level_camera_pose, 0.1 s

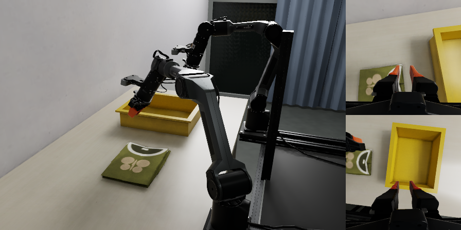R 54 373 1237, -35 94 5, 18 1 98, 29. L -146 456 1073, -50 86 14, 40 8 91, 27. Camera 596, 0 40 92, 100 -1 0
R513593559465594505518501598029 L463614518450586514540508591027

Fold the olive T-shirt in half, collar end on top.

L464608518451585516541506591028
